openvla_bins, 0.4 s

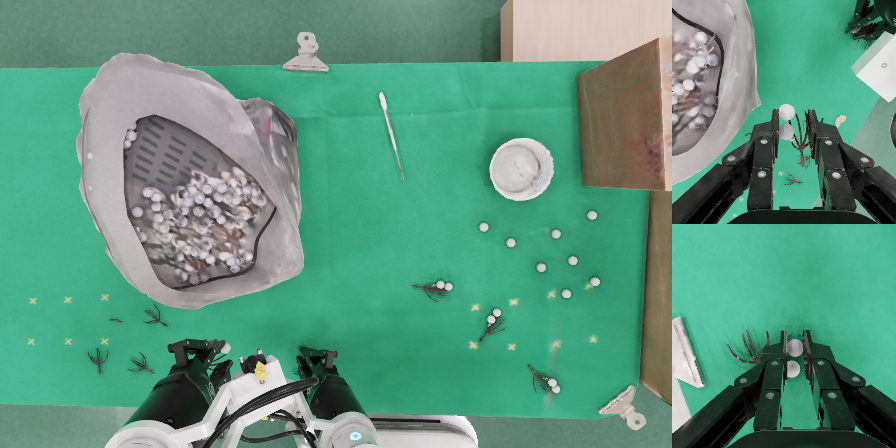R -53 225 897, -29 -22 93, 30 -95 -13, 13. L -148 168 668, 3 -12 99, 32 94 11, 23. Camera 889, -6 10 -99

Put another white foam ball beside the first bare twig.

128 127 132 128 128 128 59 128 128 128 128 128 128 6
